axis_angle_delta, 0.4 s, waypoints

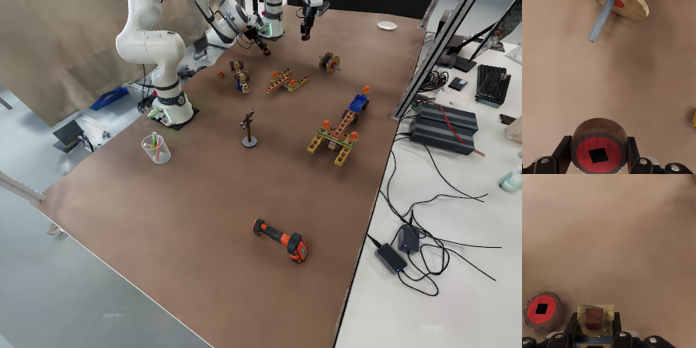R 122 169 85, 43 48 -76, 71 -71 -4, 32. L 346 275 154, 0 1 -100, -3 -100 -1, 52. Camera 821 -1087 765, -29 48 -83, 87 49 -2

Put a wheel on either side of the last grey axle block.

right position: -1.4 2.8 -0.8; rotation: 0.42 -0.76 0.50 9.5; gripper: 0.0
left position: 0.0 0.0 0.0; rotation: -0.71 0.69 -0.16 0.4; gripper: 1.1
